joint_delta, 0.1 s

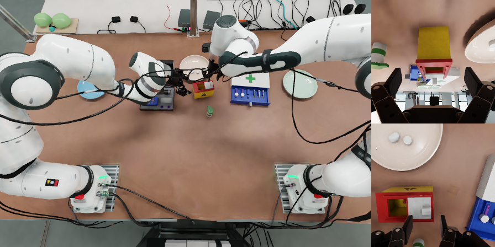R joints 4 39 42 -97 -31 124 50, 515 -99 142, 0 0 -100, 13 -99 0, 46. L joints -5 38 -40 -115 -56 172 -77, 496 30 108, 9 -65 -75, 99 13 1, 88. Camera -11 32 940, 33 2 -95, -1 -100 -3

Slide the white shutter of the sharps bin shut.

R503505499506501498497501 L503516494509499508505500
